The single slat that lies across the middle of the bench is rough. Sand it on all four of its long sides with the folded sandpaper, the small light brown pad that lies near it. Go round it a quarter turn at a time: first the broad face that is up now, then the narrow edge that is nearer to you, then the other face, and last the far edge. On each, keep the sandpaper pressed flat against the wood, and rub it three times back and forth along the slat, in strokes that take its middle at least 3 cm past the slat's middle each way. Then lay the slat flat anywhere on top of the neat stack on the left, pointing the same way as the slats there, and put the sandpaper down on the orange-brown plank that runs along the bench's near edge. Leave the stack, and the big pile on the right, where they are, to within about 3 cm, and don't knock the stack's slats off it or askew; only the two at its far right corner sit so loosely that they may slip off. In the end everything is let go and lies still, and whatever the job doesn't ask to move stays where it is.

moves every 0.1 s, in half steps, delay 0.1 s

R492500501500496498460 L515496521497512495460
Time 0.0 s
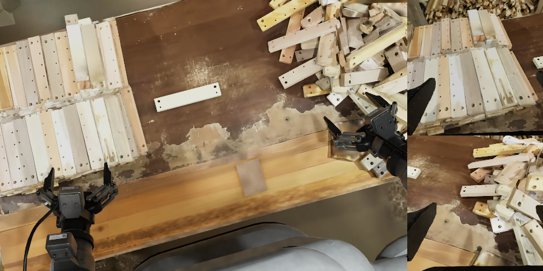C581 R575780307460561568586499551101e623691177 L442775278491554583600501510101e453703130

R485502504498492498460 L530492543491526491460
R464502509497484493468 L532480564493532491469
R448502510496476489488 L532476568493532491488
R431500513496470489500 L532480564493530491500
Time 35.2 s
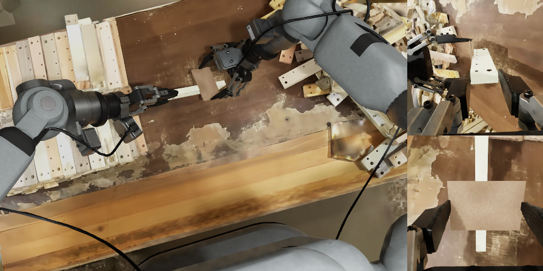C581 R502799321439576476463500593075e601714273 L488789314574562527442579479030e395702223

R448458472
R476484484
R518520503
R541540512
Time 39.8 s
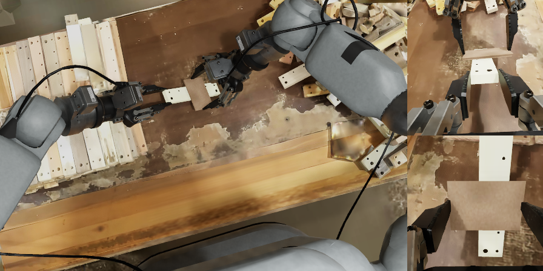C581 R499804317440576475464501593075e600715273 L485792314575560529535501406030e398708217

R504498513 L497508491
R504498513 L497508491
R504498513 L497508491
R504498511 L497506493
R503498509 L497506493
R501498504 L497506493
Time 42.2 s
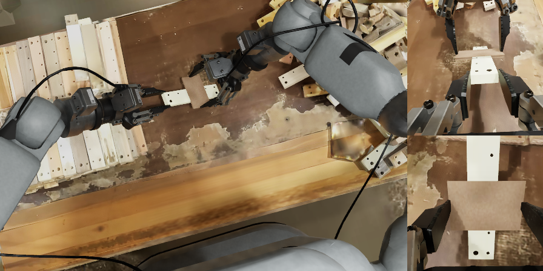C581 R499807319437574477465499594075e599716272 L485794313574561528534501406030e398708217

R543538509
R516516501
R499504494
R462474482
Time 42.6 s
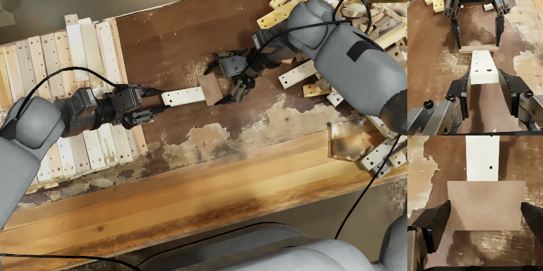C581 R506812321437575477466500594075e598716273 L485794313574561528534501406030e398708217

R428446468
R401424458501496504490
R404424457
R442454471e489512492
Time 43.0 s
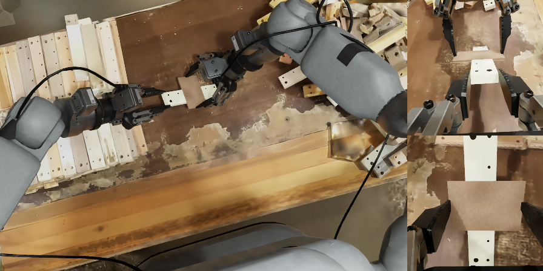C581 R494802317438575478467500594075e598717272 L485794313574561528534501406030e398708217

R476482484e491510493
R520518499
R545538509
R562552516
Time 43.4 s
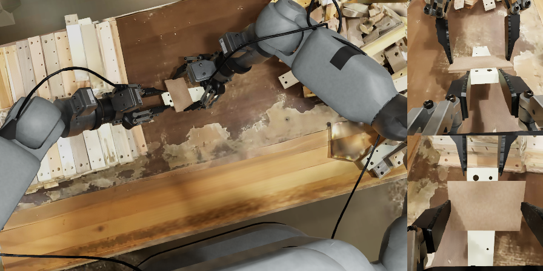C581 R490800316436574477465498594075e597718271 L485794313574561528534501406030e398708217

R543538509
R541536508
R547540511
R560552518
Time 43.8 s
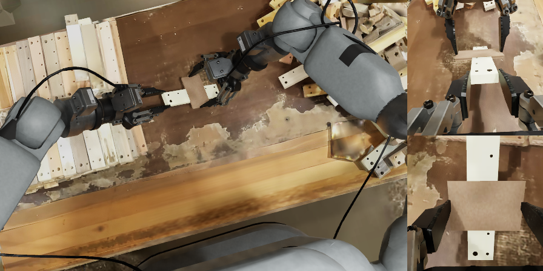C581 R499807319436574477465499594075e598717271 L485794313574561528534501406030e398708217

R541538508
R518518501
R501504494
R465474480
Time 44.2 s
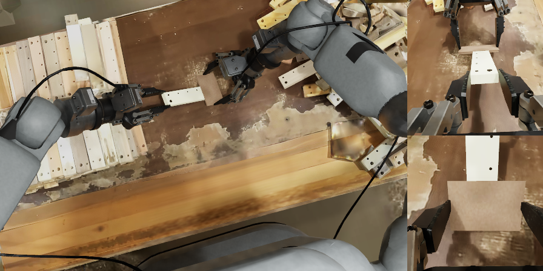C581 R506812321437574478466499594075e598717272 L485794313574561528534501406030e398708217

R430446469
R401426458
R402424456
R440454468
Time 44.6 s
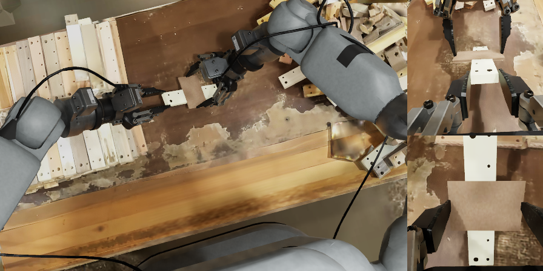C581 R494803317438575478467500594075e598718271 L485794313574561528534501406030e398708217

R475482482
R518518501
R543538511
R562552518
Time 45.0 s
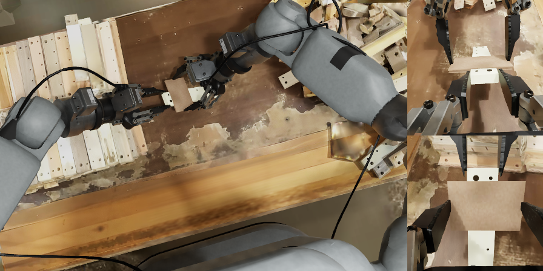C581 R490799316436574477465498594075e597718271 L485794313574561528534501406030e398708217

R547540509
R543538509
R547542511
R562552516
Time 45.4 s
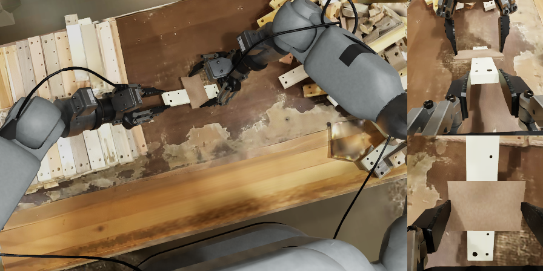C581 R499807319436574477465498594075e598718271 L485794313574561528534501406030e398708217

R543538509
R518518501e490508496
R499504496
R462472482
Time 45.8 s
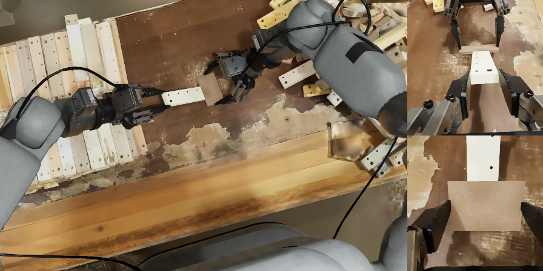C581 R506812321437575477465499594075e597718271 L485794313574561528534501406030e398708217

R428446468
R401424458
R400424456
R438454468
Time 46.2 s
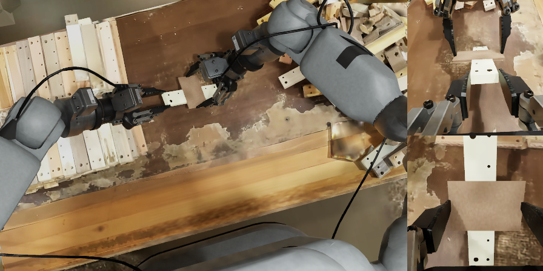C581 R494802317438575478467500594075e597719270 L485793313574561528534501406030e398708217

R475482482
R497502491
R499502494
R499502494
R499502494
R499502494
R499502496
R499502496
R499502496
R499502496
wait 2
R521482505 L508490503
R542462515 L515480504
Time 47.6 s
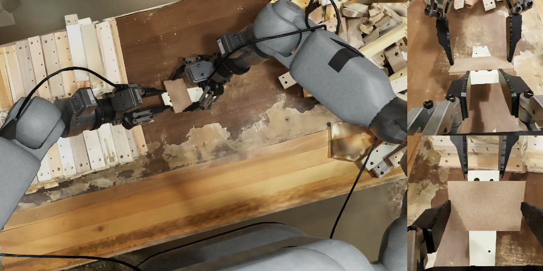C581 R489798314437574477465500594075e597719270 L485793313574561528534500406030e398708217

R554450529 L519472509
R536458530 L511480508
R519478523 L503490507467472489490
R513494518 L498498502433444475490
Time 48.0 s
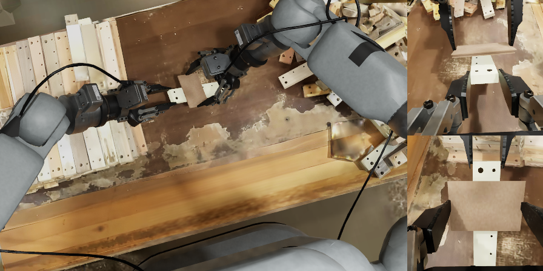C581 R497792316437574476465501594075e603716270 L488789314575561528538495408030e398708217

R523506522 L500502498423436472490
R530512527500502498490 L501506496425438472490
R525506524 L500500498456462483490
R519502523 L498502498464470486490
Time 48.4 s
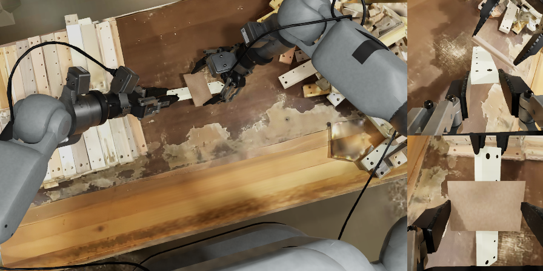C581 R500794317438574475464501593075e603715270 L488789314574561528565447445030e401712213

R519504521e506486513 L498502500456464485490
R523506522e506484515 L500502498460466486490e485484508
R521504522501500496490 L497504493469476489490
R515502519 L495506495454464485490
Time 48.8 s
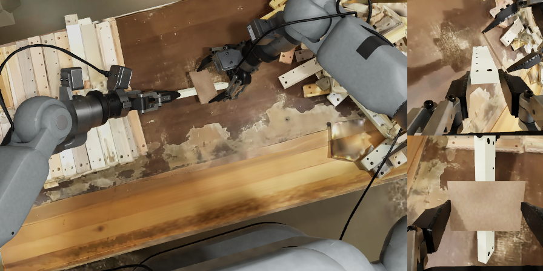C581 R503796319438574475464502593075e604714272 L489789315574560529566428479030e402713212

R513500520 L496504497433446477490
R512502516 L495506495450462486490
R504502513 L497504493479484495490
R496502510 Le479472519
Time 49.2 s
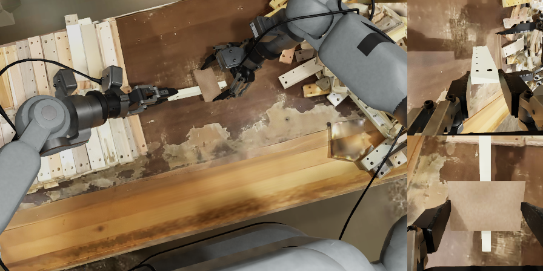C581 R505797320439575474464503593075e604713273 L488789315573562529558421520030e400711214

R496500510 L501502496e478472521
R500498512 L495504495
R504496513
R504494513
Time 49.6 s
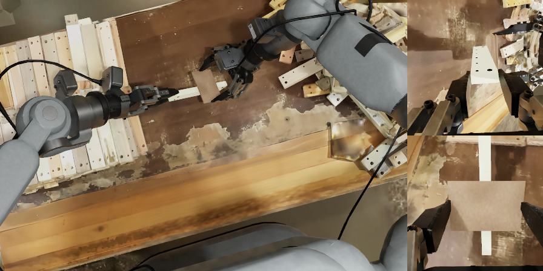C581 R504798320439575474464503593075e603714273 L488789314573562529558421521030e397708216

R502494512
R502494512
R502496510
R503496507
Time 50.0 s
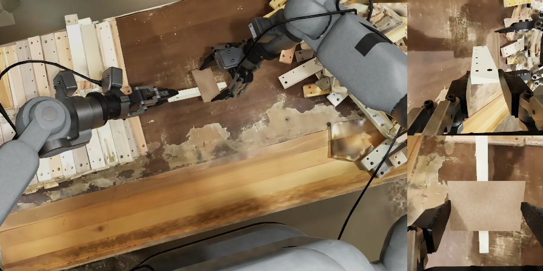C581 R504798320439575475464502593075e603714273 L488789314573562529558421521030e397708216

R501498504
hold
hold
hold
